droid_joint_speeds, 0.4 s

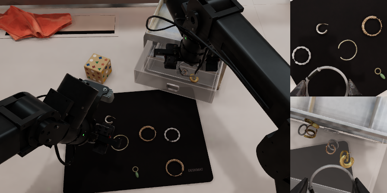R joints 24 129 131 -73 11 28, 475 -126 149, 35 -3 -94, -10 -99 0, 49. L joints -34 88 66 -40 -7 -10, 312 102 117, 41 -18 -89, -40 -91 0, 49. Camera 0 -13 713, 56 -1 -83, -2 -100 -1

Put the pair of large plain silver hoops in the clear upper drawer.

[-0.05, 0.10, -0.09, 0.21, -0.02, -0.04, 0.51, 0.04, 0.26, 0.60, -0.21, -0.02, 0.02, 0.51]
